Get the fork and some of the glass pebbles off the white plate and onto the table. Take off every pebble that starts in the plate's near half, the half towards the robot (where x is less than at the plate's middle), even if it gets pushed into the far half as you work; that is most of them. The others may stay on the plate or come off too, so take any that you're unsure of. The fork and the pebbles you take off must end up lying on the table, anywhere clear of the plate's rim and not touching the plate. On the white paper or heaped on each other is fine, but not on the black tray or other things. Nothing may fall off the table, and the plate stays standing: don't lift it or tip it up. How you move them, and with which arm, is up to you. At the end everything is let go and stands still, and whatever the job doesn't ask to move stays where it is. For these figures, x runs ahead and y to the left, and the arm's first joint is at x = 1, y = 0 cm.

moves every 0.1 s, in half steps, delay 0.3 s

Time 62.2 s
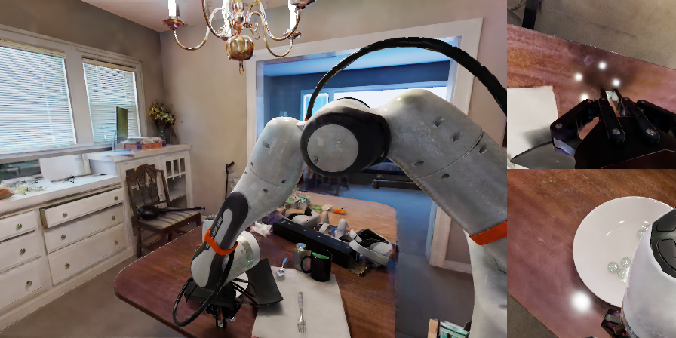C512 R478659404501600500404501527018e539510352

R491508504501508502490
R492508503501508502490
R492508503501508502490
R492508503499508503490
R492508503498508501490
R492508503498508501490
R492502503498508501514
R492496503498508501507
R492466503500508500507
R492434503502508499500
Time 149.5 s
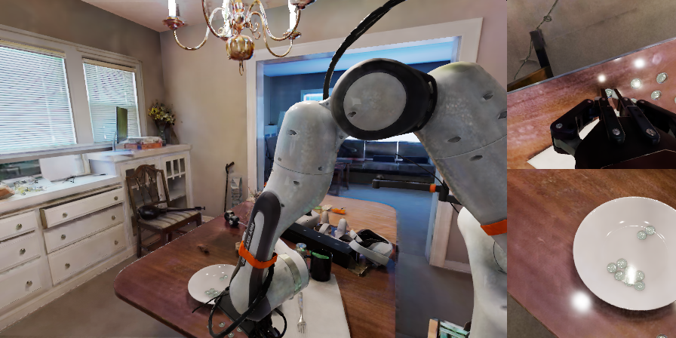C512 R506658385501600501433500574017e547497345

R492506513
R494506512
R497506507
R501506504
R501506502
R501506502
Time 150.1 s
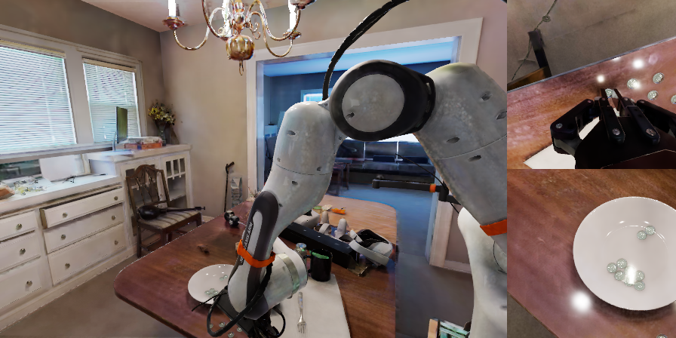C512 R505658386500600501433499574017e547497346

R503506501
R503500501499500498514
R503492501499500498507
R503462501499500498507
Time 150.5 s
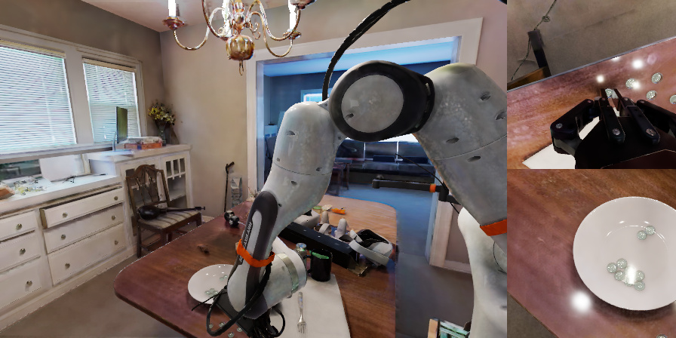C512 R504658386500600501433499574017e547497346

R501430502
R483406531499500498510
R466388553496500498510
R449404584496502498507
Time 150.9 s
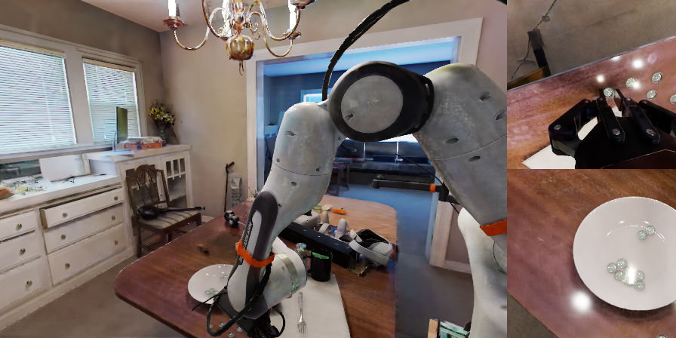C512 R504658387500600502433499574024e548496345

R439426605
R435456620
R434480629498500494500
R431498636498498494500
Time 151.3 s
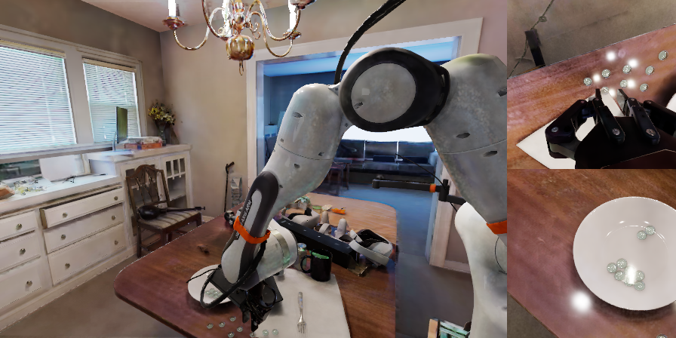C512 R497645398498600501433498574034e550494345

R430510641499498491500
R427518641499498491500
R423522641499496491500
R435536613500496493500
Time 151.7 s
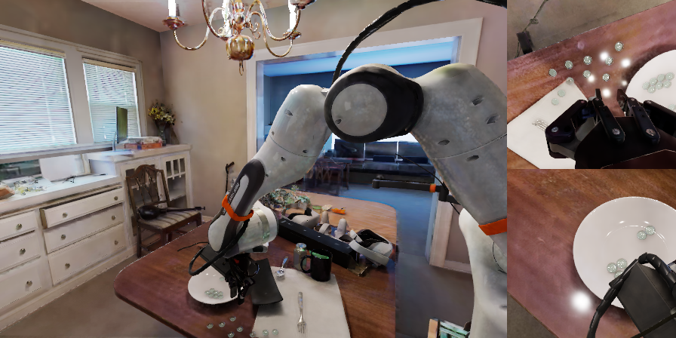C512 R487642416497600500434498575034e547500352

R447548588500496493500
R468546552500496493500
R479538526500496493500
R488518511500496493500
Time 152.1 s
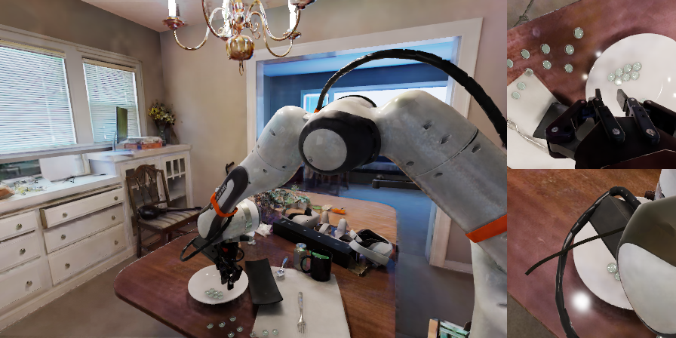C512 R478647434498600499434499575034e542512360

R492500503501498494500
R496486501
R498482501
R500480500
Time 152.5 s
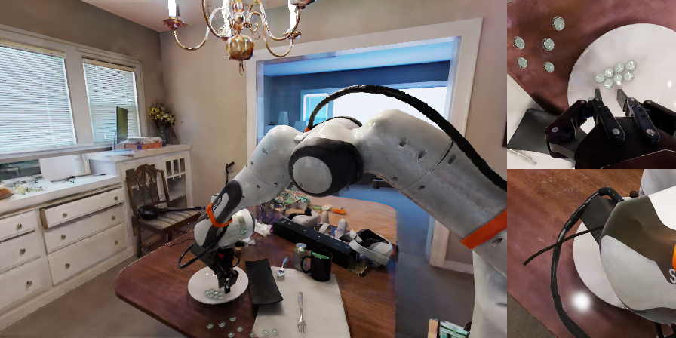C512 R475654437499600500433499574034e539520364

R502482499
R503484498
R505484497
R505484497
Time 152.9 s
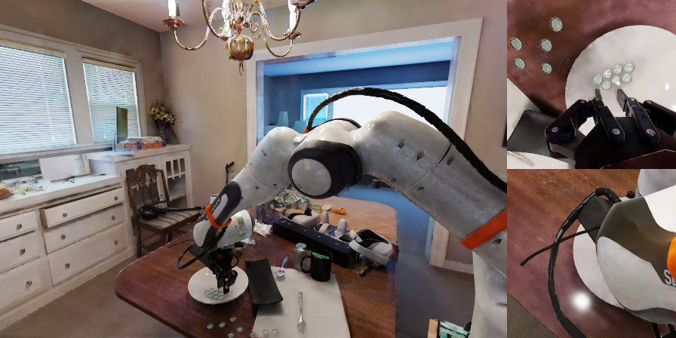C512 R475654438499600500433499574034e539521364

R505484497
R505484497
R505484497
R504484499
R504484499
R504486499
R506488498
R506490498
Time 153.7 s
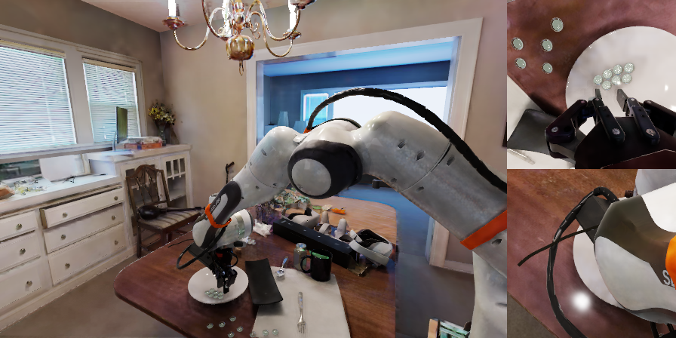C512 R474653438500600500433500574034e539521364

R506490498
R506490498
R506490498
R506490498
R506490498
R504492499
R506494498
R506498498
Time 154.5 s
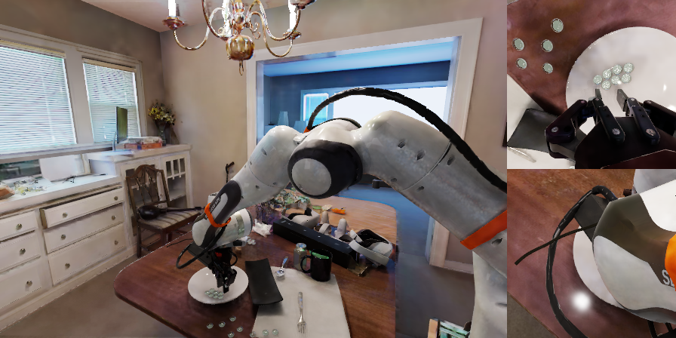C512 R474652438501600500433500574034e539521364

R506500498
R506500498
R506508498
R507516500
